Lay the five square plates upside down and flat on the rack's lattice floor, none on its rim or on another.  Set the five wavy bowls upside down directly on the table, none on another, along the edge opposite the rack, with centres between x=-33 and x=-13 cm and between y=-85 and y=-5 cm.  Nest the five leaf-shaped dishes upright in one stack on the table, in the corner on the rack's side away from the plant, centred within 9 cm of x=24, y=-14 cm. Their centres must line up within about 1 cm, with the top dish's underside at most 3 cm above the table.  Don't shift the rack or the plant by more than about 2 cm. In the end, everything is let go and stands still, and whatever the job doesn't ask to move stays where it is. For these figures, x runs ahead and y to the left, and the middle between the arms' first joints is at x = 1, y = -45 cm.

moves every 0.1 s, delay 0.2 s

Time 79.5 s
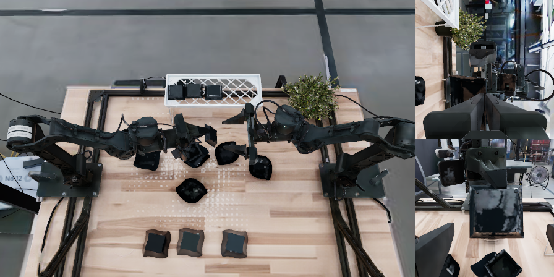C566 R509709346400508497497502600080 L503704346596508525508400499002

R483502500
R492502499500500500469
R497500500500500500469
R500501500500500500479
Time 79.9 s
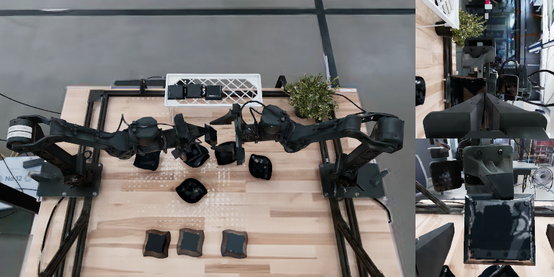C566 R502709346400507496496501600070 L503704346596508525508400499002

R500501500500500500489
R500501500500500500489
R500501500500499500489
hold
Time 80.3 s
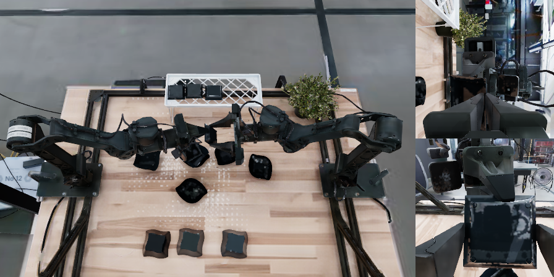C566 R502709346400507496496501600060 L503705346596508525509400499002

hold
hold
hold
hold
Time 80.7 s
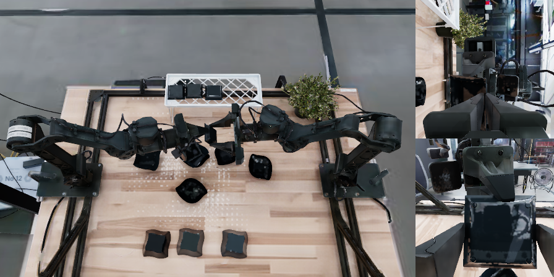C566 R502709346400507496496501600060 L503705347596508526509400499002

L500500500500500500524
L500499500500500500524
L500500500500500501519
hold
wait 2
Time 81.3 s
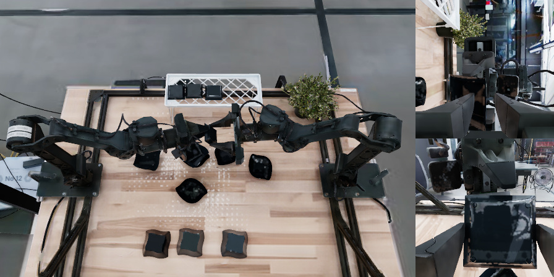C566 R502709347400507496496501600060 L503705347596509526509400499026

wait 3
R507499501 L492500497
R513499500 L484499495
R514502508501502496490 L479505496496500504500
R512504515502503492490 L478510498493499507500
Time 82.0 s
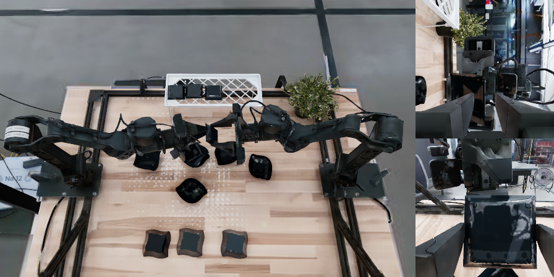C566 R504709347400507496496501600060 L500704345596509525509400499026

R506507529504505485490 L484521504486497515500
R501509538505507481490 L490529510480495522500
R503507542505507478490 L486532513475491526500
R508506540505505477490 L479531511474489526500
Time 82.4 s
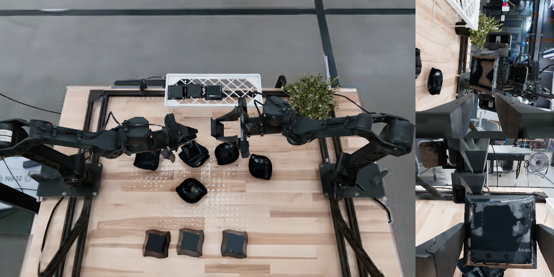C566 R507712357403525503502497600060 L493711347591532526528406518026

R512504540503504476490 L472531510474485527500
R513503539502503476490 L468532510474483528500
R513502539500502476490 L464532509475480529500
R514502541499501475490 L462530509476479528500
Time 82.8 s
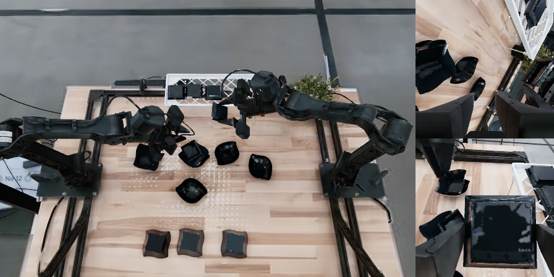C566 R511715373417555510506492599060 L482723351567571523551434556026

R515504541497500475490 L462528506477477528500
R516506542495499476490 L463526506477476528500
R516507534494498480490 L464522505479475528500
R518506528494497483490 L465519504480474528500
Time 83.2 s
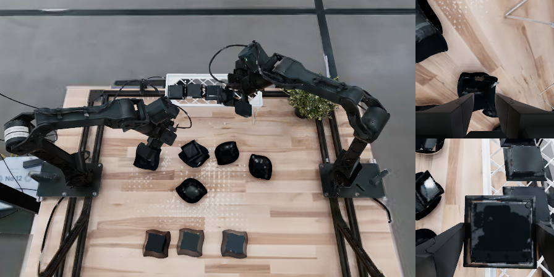C566 R517717389441580507504495600060 L467734354527596511545477586026

R513512516496498489490 L469514502483476526500
R507518509498499494490 L474511501485477523500
R502519504 L482507501490483517500
R500516501 L487504500493489512500
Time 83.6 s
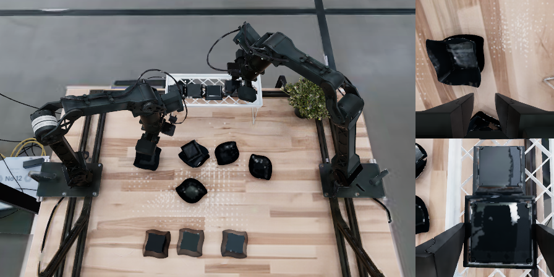C566 R523723397455589499500501600060 L454740355491599490515511598026

R500508500500500500514 L495501500497496505500
R500502500500500500511
R501499501500500500508
hold
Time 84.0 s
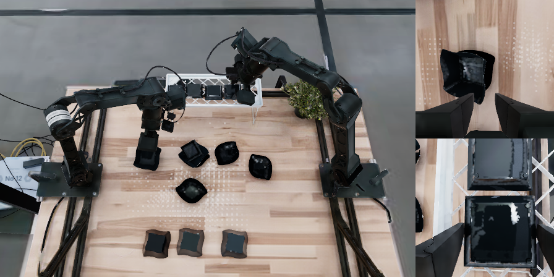C566 R523727397456590499500501600070 L451741355482597483504518598026

hold
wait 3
R501492501
R503485501
R502475497501500501510
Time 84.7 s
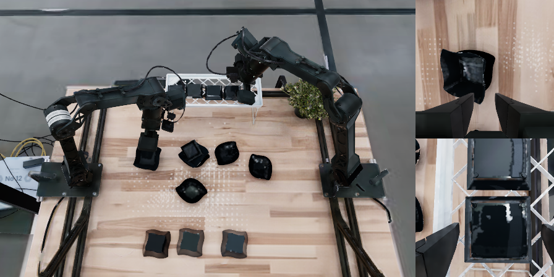C566 R523726397456590499500501600070 L451741355482597483504518598026

R501470494502500501510
R489479484504501503506
R478490476505501505500
R466502461506501509500
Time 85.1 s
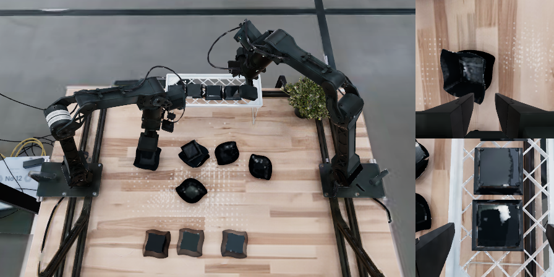C566 R523716395455589502500498600079 L451741355482597483504518598026

R461506453506502512500
R456512449505502515500
R455516450503502516500
R457521449500502517500
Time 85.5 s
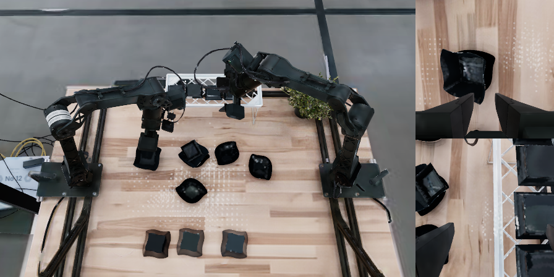C566 R507718377441580510503490599079 L451741355482597483504518598026

R458522448499501518500
R464523448497501518500
R469522448495501518500
R478521453494500515500
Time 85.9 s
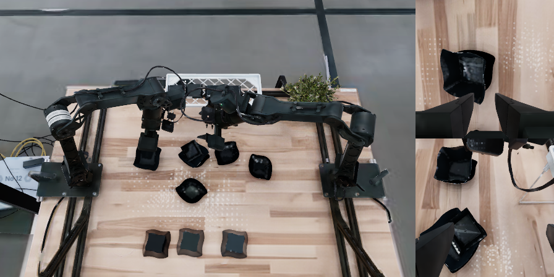C566 R490726356424564511506491599079 L451741355482597483504518598026

R485517459494500513500
R492510472495500509500
R496507480497500506500
R498503492499500503500
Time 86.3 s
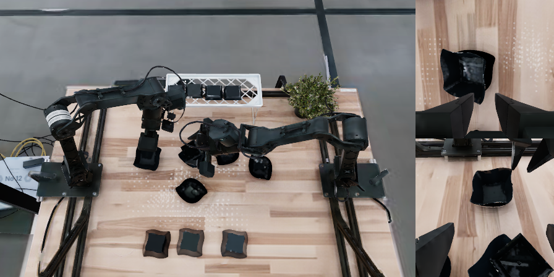C566 R483733340413549506507500600079 L451741355482597483504518598026

R500502497
hold
hold
hold
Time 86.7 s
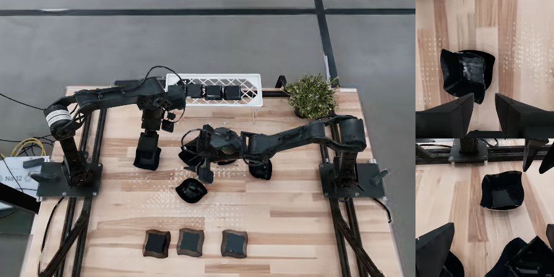C566 R482733338412547506508501600079 L451741355482597483504518598026

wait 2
L499508499499499500500
L498516498
L496525497499499501500
L495530496
L495526496499499501500
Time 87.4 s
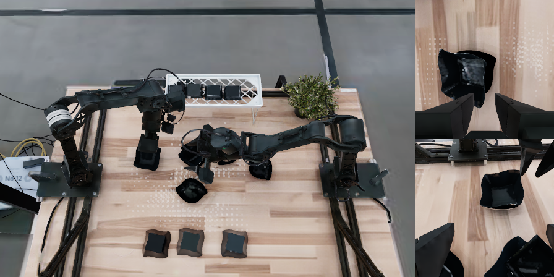C566 R482733338412547506508501600079 L450746354482597482503519598026

L496519496
L497509498499499501474
L499503499499500501474
L500500500500500500485
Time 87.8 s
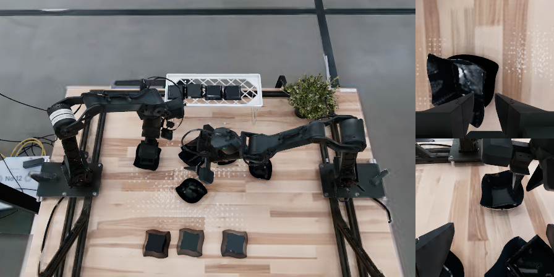C566 R482733338412547506508501600079 L449754353481596481502520598015

hold
hold
hold
hold
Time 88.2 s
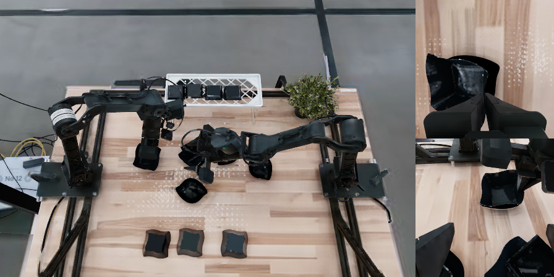C566 R482733338412547506508501600079 L449755353481596480502520598001

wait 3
R504494497500499501500 L500492500
R508488496500499502500 L500484501
R518478490500499504500 L507472499503506495499
R525470486500499505500 L513465496505511491499
R536464482501498507500 L526466492510521483499
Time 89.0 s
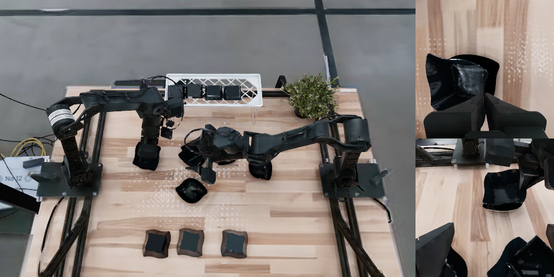C566 R486729336411544505506501600079 L450749353483597482503519598001

R544462481501497508500 L535470489513528478499
R550466481500497508500 L539470484516531475499
R551469483500497508500 L539467481516531474499
R545479487500498507500 L541467480516530474499
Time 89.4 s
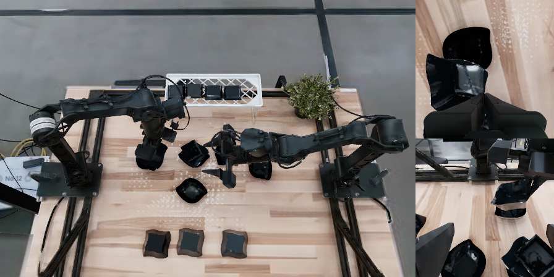C566 R502713328406534502502501600079 L462736348507600500540497592001

R538486489500498507500 L542470479516529474499
R527493494500499505500 L544471477518528473499
R518495496499499503500 L545472476518528472499
R508498499 L544472475519527472499
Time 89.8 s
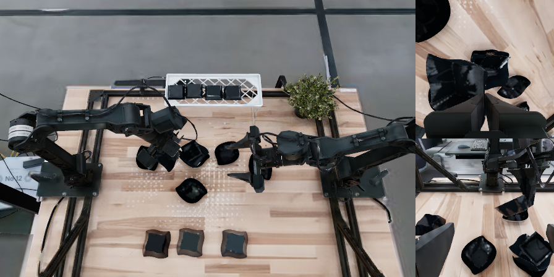C566 R517706323403525499499501600079 L479724340546588510565459564001

R503500500 L543470474520525471499
L538470471522522471499
L533469472522520470499
L523470473521517472499
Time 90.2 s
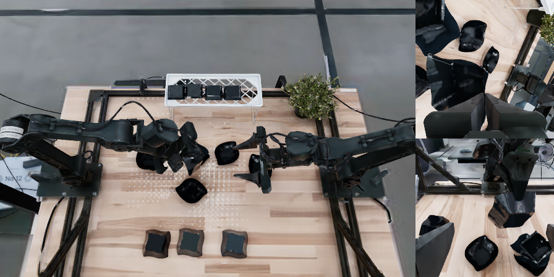C566 R519705323403524499499502600079 L496713330580560508556421525001

L516472476520513473499
L508480482515509480499
L503486488510505487499
L501494495504502494499
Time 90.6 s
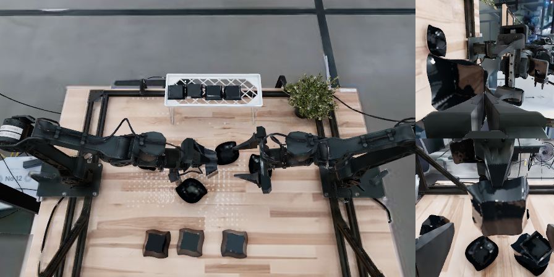C566 R519705323403524499499502600079 L504702320597525502525404491001

L501497498
hold
hold
hold
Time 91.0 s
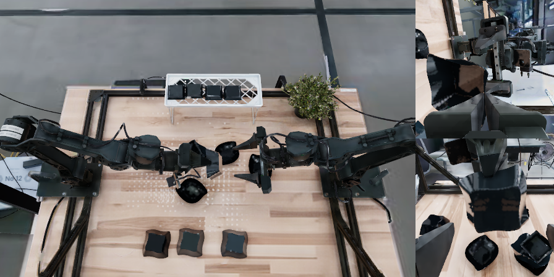C566 R519705323403524499499502600079 L504701319598521501521403488001

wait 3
R493502500500500501500
R486503500500500502500
R476504499499501503500
R470506499499501503500
R474506499
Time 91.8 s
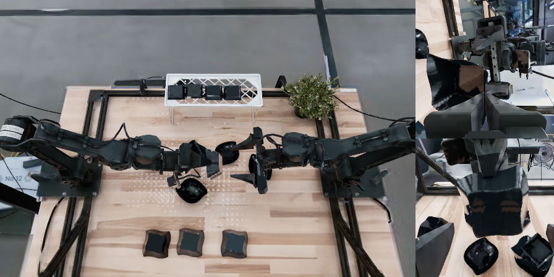C566 R514707323403522499500502600079 L504701319598521501521403488001

R482504500
R491501500500500500477
R497500500500500500477
R500499500500500501485
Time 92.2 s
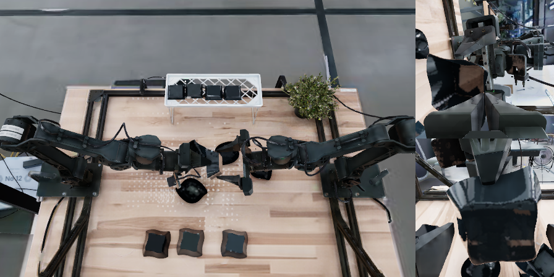C566 R506709323402521500500503600072 L504701319598521501521403488001

R500499500500500501489
R500501500500500500489
R499499500500500500489
hold
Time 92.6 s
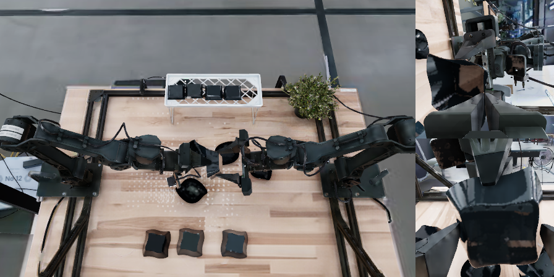C566 R506709323402520500500503600069 L504701319598521501521403488001

hold
R500498500
hold
hold
L500500500500500500521
L500500500500500500521
L500500499500500500516
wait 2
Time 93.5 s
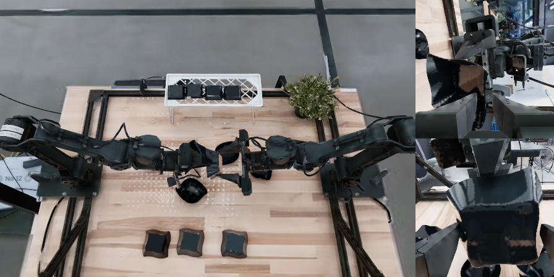C566 R506709323402521500500503600069 L504701319598521501521403488021

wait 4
R507498500 L493499500
R514497500 L486496500
R515504492497498495490 L480500502498499503500
R512513484494497491490 L477502504495498504500
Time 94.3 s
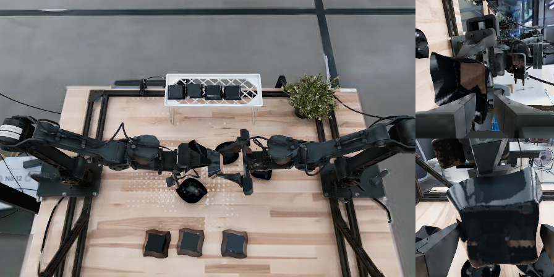C566 R509708323402520500500503600069 L502700319598521500520403488021

R506526470490495483490 L488512510486495509500
R501535460488494477490 L500520515479492513500
R506542452487495471490 L506527521473487516500
R512545448487496468490 L507531523470484518500
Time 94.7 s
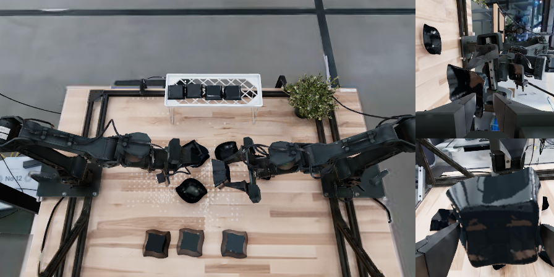C566 R512717312409540491496515599069 L497704322595532503532405506021

R523546448490498465490 L504531525469481518500
R530543450493500464490 L501531524469480517500
R540539453498502464490 L498530522470478516500
R546535456501503464490 L495528523471477516500
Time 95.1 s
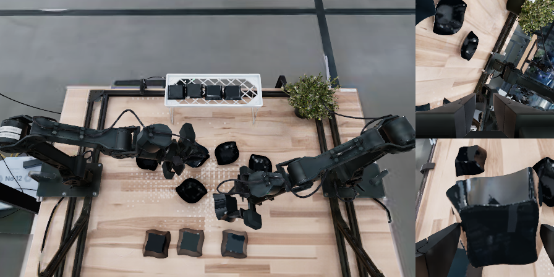C566 R520735291437575479504530595069 L498716332582556508545427552021

R553529464505505465490 L492526522472475516500
R556524470509506467490 L490525522473473516500
R551517478511506473490 L488523520475472516500
R543512486512505479490 L486521519476472515500
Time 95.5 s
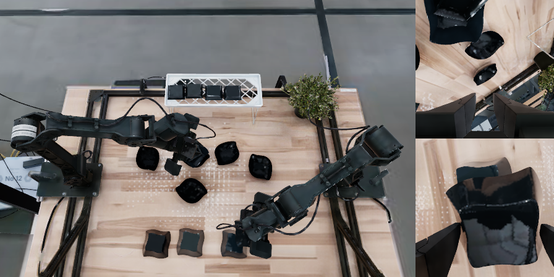C566 R540748276478597487523518596068 L496726340565576508531464588021

R526518493508503488490 L484520518477470514500
R513526497505502494490 L483518517478469515500
R504525499502501497490 L482516515479468515500
R501520500 L480514514480468515500
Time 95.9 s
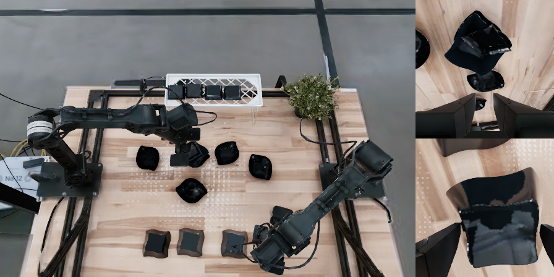C566 R553755272497600499529502596068 L490734348544590505494497600021

R501511500500500500514 L482511512483471513500
R501504500500500500513 L483509510486474512500
R500500500500500500510 L488506507490481509500
L492504504494486506500
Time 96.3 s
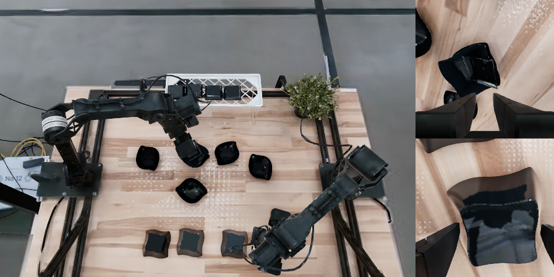C566 R553760272498600500530501595078 L483738354525597498453514587021

R500492500 L496502502497494503500
R500485500
R495474501498500501500
R492469503497499503500
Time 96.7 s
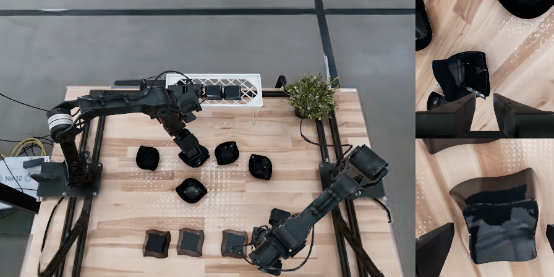C566 R553757271498600499530501595079 L481739355520598495442516580021

R478478509495499507500
R467490515493498511500
R453498527491498517500
R445498534491497521500
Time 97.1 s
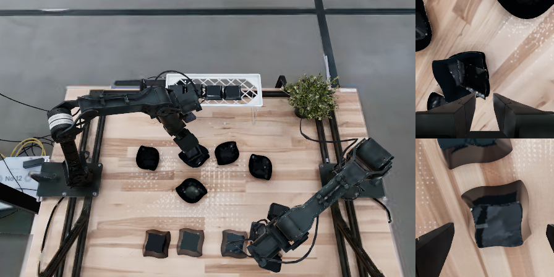C566 R545749275490599493529510595079 L481740355520598495442516580021

R444495543494497523500
R448491547497497524500
R455488552501498525500
R460486556504499525500
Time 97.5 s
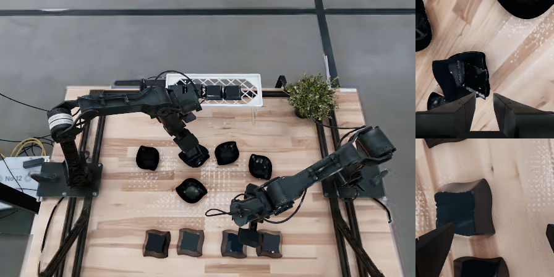C566 R523747292460590484519526595079 L481740355520598495442516580021

R467482560507500525500
R472479563510500525500
R481478562512501523500
R486476562514502522500
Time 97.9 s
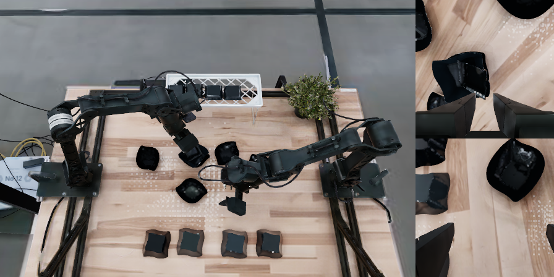C566 R509739316432572490510522597079 L481740355520598495442516580021

R493478553513503518500
R497481544512503514500
R500487529509502509500
R501492519506501506500
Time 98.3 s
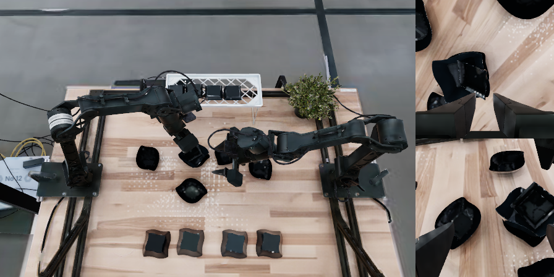C566 R505731337416553504509507599079 L481740355520598495442516580021

R501496508503500503500
R501499502
hold
hold
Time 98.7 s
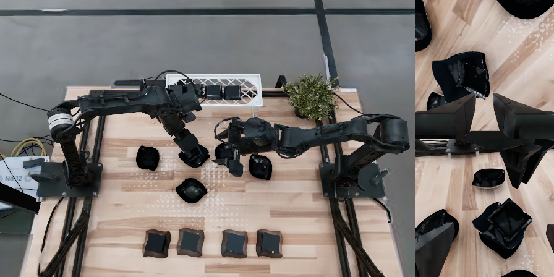C566 R505728342413548508510502599079 L481740355520598495442516580021

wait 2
L502507500
L504514500
L505524500
L506530499
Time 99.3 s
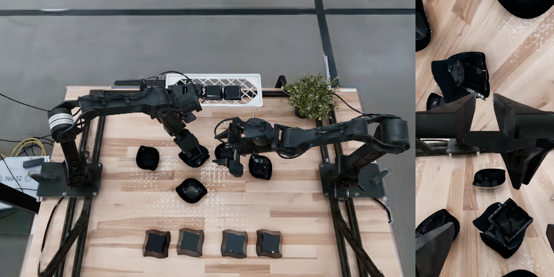C566 R506728342413548508510502600079 L481742355520598495442516580021

L505525499
L503519499
L502509500501499500479
L501503500501500500479
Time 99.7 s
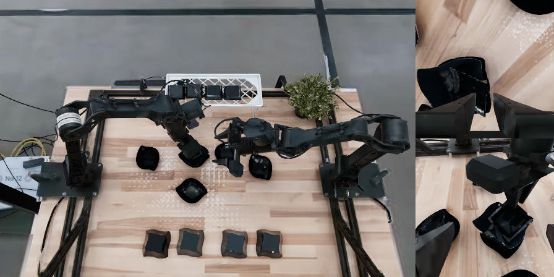C566 R506728342413548508510502600079 L483752354520598495443516580021

L500500500500500500489
hold
hold
hold
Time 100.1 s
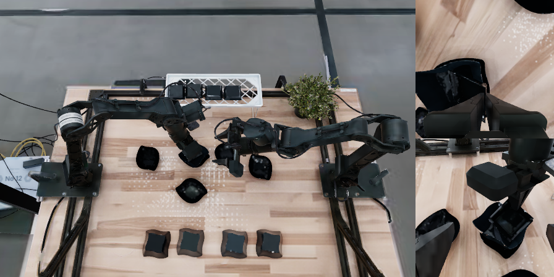C566 R506728342413548508510502600079 L483753354520598495442516580002

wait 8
R501494502499500504500 L500493500
R503489504499499508500 L500485500
R508476507499497516500 L503474499501505496499
R513467509500495521500 L506468499502510492499
R516465507501494522500 L511472497505519486499
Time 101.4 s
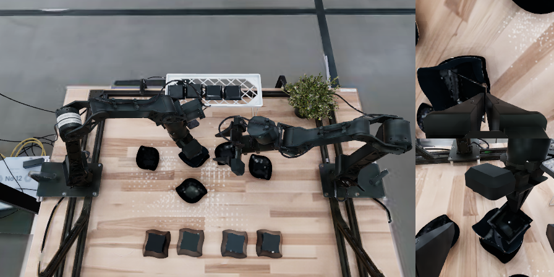C566 R507723344408539506508503600079 L483747354521598495444516581002

R518469504502495519500 L514479497508525480499
R514478501502496514500 L515482497511529477499
R511486500502497509500 L515480497514530476499
R505493499501498504500 L514479497517529476499
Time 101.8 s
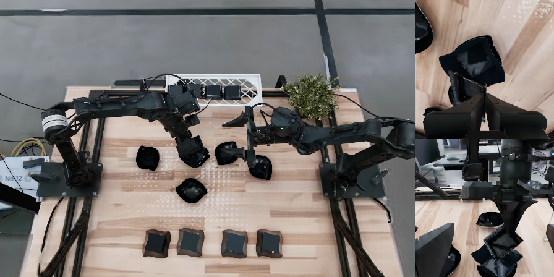C566 R513710346401512500500502600079 L488738353543590493477518595002

R502498500 L514479497518528476499
L514478498521527476499
L515478497522526476499
L514478497524524477499
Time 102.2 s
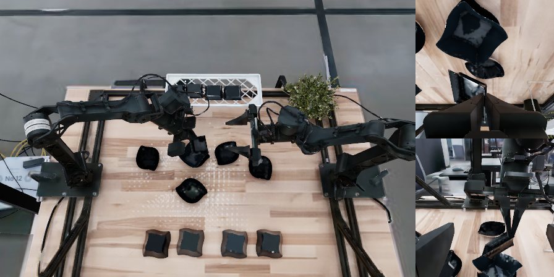C566 R514709346400509499499501600079 L494729352568572490519495598002

L513478497526522477499
L512477496528521477499
L511477496528520476499
L509478495529518477499
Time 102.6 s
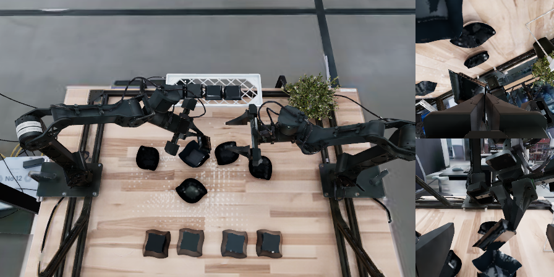C566 R515709346400509499499501600080 L499720350585551487540453579002

L507478495530516477499
L505479494532515477499
L503479494532513477499
L500481494529511479499
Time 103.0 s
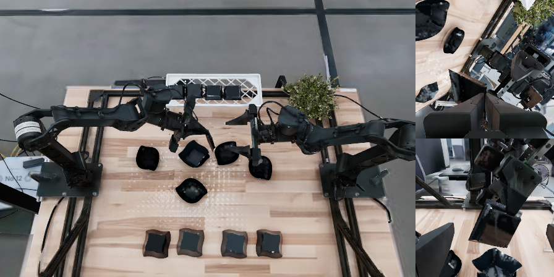C566 R515709346400509499499501600080 L502712348594528480533415541002

L499484493527509481499
L498490495519506486499
L499493496513504491499
L499497498505501496499
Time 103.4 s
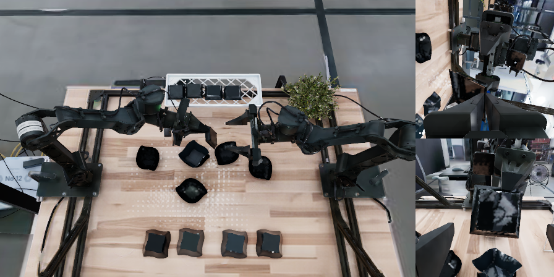C566 R515709346400509499499501600080 L502705346596510474511401503002

hold
hold
hold
hold
